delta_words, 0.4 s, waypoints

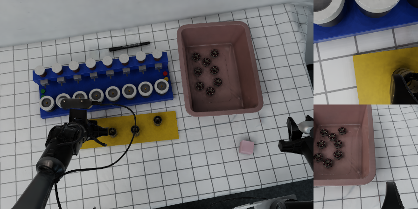R 340 719 184, -5 56 83, 100 -1 8, 37. L -202 895 216, 2 93 38, 100 0 -5, 24. Camera 953, 0 95 30, 100 0 0

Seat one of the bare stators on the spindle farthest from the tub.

R right 0 tipaway 0 open 1 L left 13 up 50 away 6 tipaway 0 close 11
